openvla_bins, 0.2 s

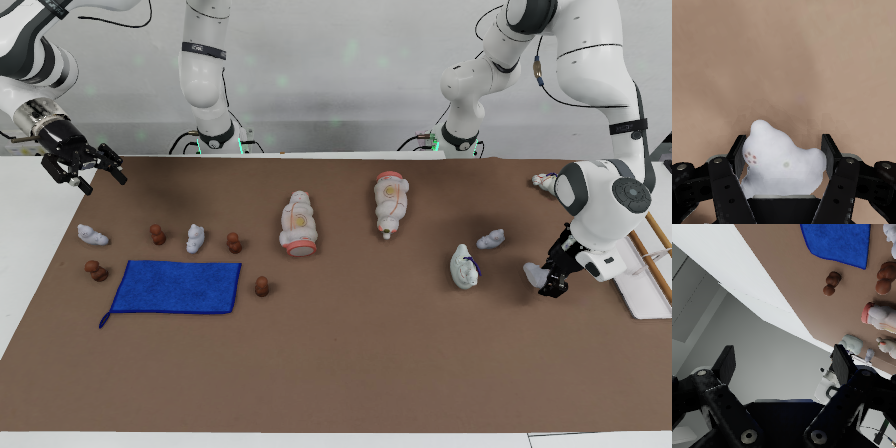R -487 -79 813, 69 72 3, 33 -35 88, 84. L 525 145 957, -1 58 81, -38 75 -54, 66. Camera 875, 2 -60 -80

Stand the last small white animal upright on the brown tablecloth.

128 128 128 128 128 128 246 125 131 132 128 130 130 75
